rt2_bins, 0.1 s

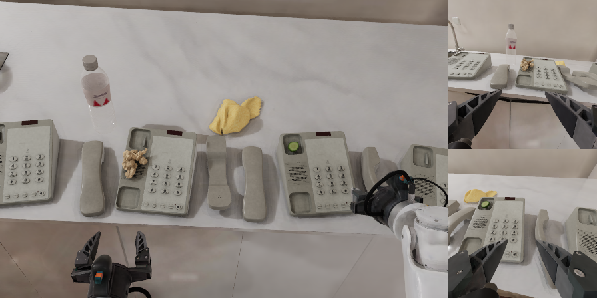R 548 -352 86, 80 10 -59, 11 -99 -1, 50. L 449 183 46, 98 0 -18, 1 -100 6, 76. Camera 24 16 862, 63 -5 -77, -3 -100 5

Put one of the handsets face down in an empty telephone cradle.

0 130 125 127 128 131 130 106 128 128 128 128 128 128 0
